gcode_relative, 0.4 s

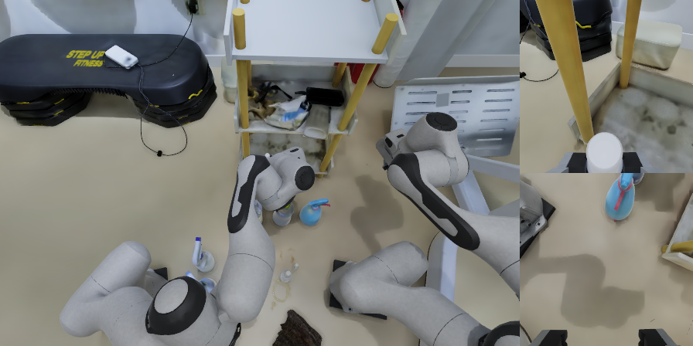R 311 -478 334, 0 -1 -100, 94 34 0, 46. L 422 -79 260, 63 31 -72, 43 -90 -1, 21. Camera -85 -22 1148, 45 -3 -89, -4 -100 1

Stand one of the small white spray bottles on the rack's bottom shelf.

T1 G91 G1 X0.0 Y0.0 Z0.0 A0.0 B0.0 C0.0 S45.4
T2 G91 G1 X55.1 Y14.2 Z-59.5 A0.0 B0.0 C1.5 S0.0
